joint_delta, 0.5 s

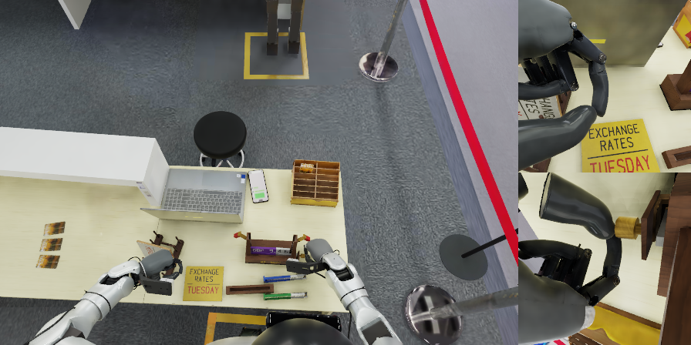R joints -29 -9 35 -54 64 18 1, 427 -124 33, 3 25 -97, 100 1 4, 0, tips 62 102 93, 63 113 139, 46 91 76, 21 106 83, 1 113 79. L joints -24 63 -56 -87 -6 -1 -35, 293 325 206, -21 -58 -79, -91 42 -6, 0, tips 58 -117 75, 55 -127 120, 32 -104 59, 13 -114 66, -8 -116 61. Camera 71 36 1385, 47 3 -88, 6 -100 0

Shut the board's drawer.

R499507503502502500505500t500500500i500500500 L500500499500500500500500t500500500i500501500
